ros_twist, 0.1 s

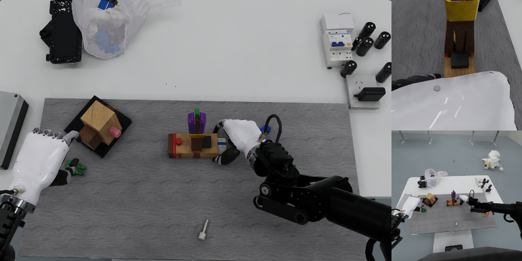R 463 -37 64, 0 76 -65, 100 0 0, 58, tips -57 104 188, -61 181 203, -63 120 151, -83 124 141, -103 129 132. L 400 254 197, 40 -49 -77, 82 -18 54, 34, tips 36 111 188, 38 181 198, 43 127 147, 64 131 139, 85 135 132. Camera 150 3 977, 36 1 -93, 2 -100 0

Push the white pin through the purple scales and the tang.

right_twist: {linear: {x: -0.026, y: -0.083, z: 0.095}, angular: {x: -0.02, y: 0.02, z: 0.20}}
right_gripper: {position: 0.026}
right_thumb: {thumb_x: 0.003, thumb_y: 0.034, thumb_z: -0.010}
right_index: {index_x: -0.012, index_y: -0.074, index_z: 0.007}
right_middle: {middle_x: 0.000, middle_y: 0.000, middle_z: 0.000}
right_ring: {ring_x: 0.000, ring_y: 0.000, ring_z: 0.000}
right_little: {little_x: 0.000, little_y: 0.000, little_z: 0.000}
left_twist: {linear: {x: 0.000, y: 0.000, z: 0.000}, angular: {x: 0.00, y: 0.00, z: 0.00}}
left_gripper: {position: 0.038}
left_thumb: {thumb_x: 0.000, thumb_y: 0.000, thumb_z: 0.000}
left_index: {index_x: 0.000, index_y: 0.000, index_z: 0.000}
left_middle: {middle_x: 0.000, middle_y: 0.000, middle_z: 0.000}
left_ring: {ring_x: 0.000, ring_y: 0.000, ring_z: 0.000}
left_little: {little_x: 0.000, little_y: 0.000, little_z: 0.000}
